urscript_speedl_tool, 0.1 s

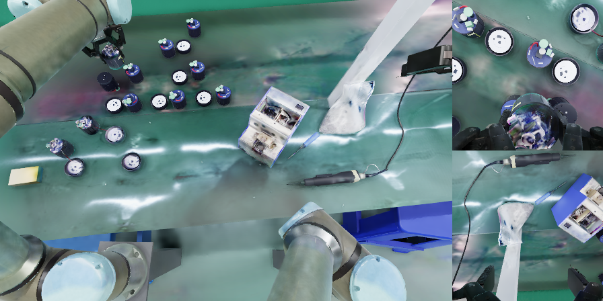R 360 336 287, 0 87 49, -100 1 -1, 88. L -379 594 570, 0 100 0, -87 0 -49, 56. Camera 764, -1 93 37, 100 1 0

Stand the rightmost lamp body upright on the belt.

speedl(in_tool([0.000, 0.000, 0.000, 0.00, 0.00, 0.00]), a=5) # right
rq_move(0) # right
speedl(in_tool([-0.284, -0.027, 0.092, 0.00, 0.00, 0.00]), a=5) # left
rq_move(209) # left
